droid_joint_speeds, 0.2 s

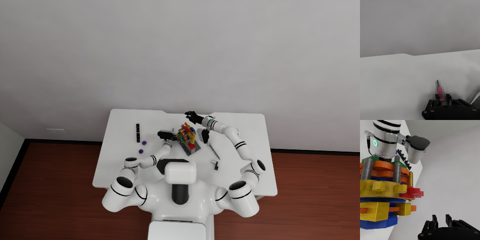R joints 38 99 74 68 93 -37 41, 526 -20 253, 55 73 -40, 32 26 91, 23. L joints -45 -120 -30 -46 -161 -37 261, 504 86 22, 76 -8 -65, -11 -99 0, 19. Camera -157 -18 1373, 50 3 -87, 4 -100 -2

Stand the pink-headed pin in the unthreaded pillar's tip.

[0.00, 0.00, 0.00, 0.00, 0.00, 0.00, 0.00, 0.63, -0.07, -0.08, -0.03, 0.24, 0.04, 0.13, -0.07, 0.71]
